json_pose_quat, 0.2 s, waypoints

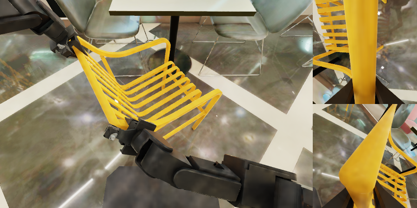R 380 120 727, 67 60 -44, 74 -50 45, 27. L 653 313 760, 9 -33 -94, -48 81 -34, 22. Base. Camera 217 22 1138, 49 0 -87, 0 -100 0
{"right": {"position": [0.380, 0.120, 0.727], "rotation": [0.054, -0.690, -0.497, -0.524], "gripper": 0.027}, "left": {"position": [0.653, 0.313, 0.760], "rotation": [0.002, -0.250, 0.952, -0.176], "gripper": 0.022}, "base": [0.000, 0.000, 0.000]}

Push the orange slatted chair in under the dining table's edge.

{"right": {"position": [0.375, 0.122, 0.728], "rotation": [0.064, -0.685, -0.504, -0.522], "gripper": 0.000}, "left": {"position": [0.654, 0.311, 0.761], "rotation": [-0.002, -0.246, 0.952, -0.180], "gripper": 0.000}, "base": [-0.003, 0.010, -0.019]}
